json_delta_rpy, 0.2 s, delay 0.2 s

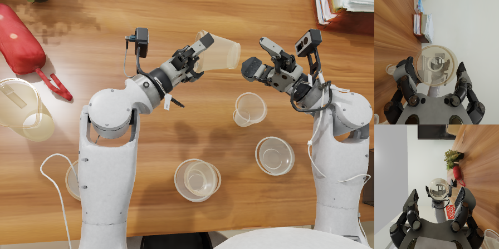R 505 -54 290, 59 81 0, 0 0 -100, 96. L 498 58 289, 65 -76 0, 0 0 100, 95. Camera 149 206 864, 29 -18 -94, -1 -98 18

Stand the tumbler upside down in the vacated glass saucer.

{"right": {"position": {"x": -2.1, "y": 17.3, "z": 0.0}, "grip": 0.79}, "left": {"grip": 0.50}}
